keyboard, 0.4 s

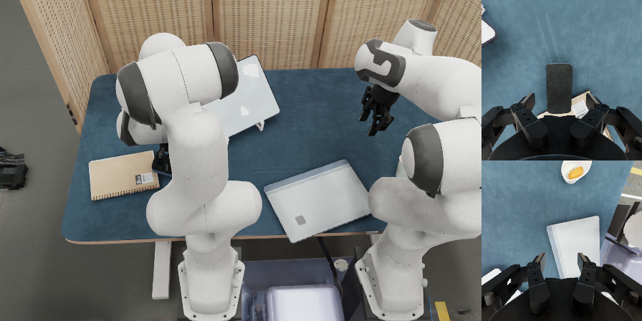R 368 1009 864, -19 98 -10, 19 -6 -98, 53. L -221 1176 867, -8 100 -2, -25 -4 -97, 85. Camera 1251, 0 81 59, 100 0 0

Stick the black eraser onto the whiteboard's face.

R> a41 r24 w3 i4 e7 l10 x1 L> a1 f20
